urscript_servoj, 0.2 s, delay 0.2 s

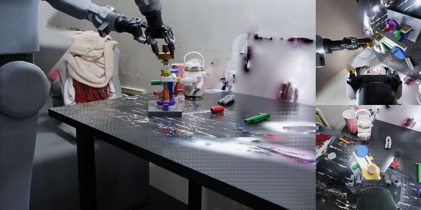R joints 30 52 -80 111 134 -25 53, 521 -63 207, 48 17 -86, 37 -93 3, 54. L joints -14 -35 77 -79 63 -25 -42, 569 63 276, 20 -95 -24, 52 32 -79, 66. Camera -278 -1018 304, 61 76 -22, 78 -62 0
servoj([0.5300, 0.9123, -1.3936, 1.9359, 2.3407, -0.4447, 0.9327]) # right
rq_move(120) # right
servoj([-0.2404, -0.6037, 1.3506, -1.3839, 1.0941, -0.4285, -0.7318]) # left
rq_move(91) # left

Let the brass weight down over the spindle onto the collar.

servoj([0.5496, 0.9249, -1.4474, 1.9334, 2.3300, -0.4122, 0.9008]) # right
rq_move(133) # right
rq_move(89) # left
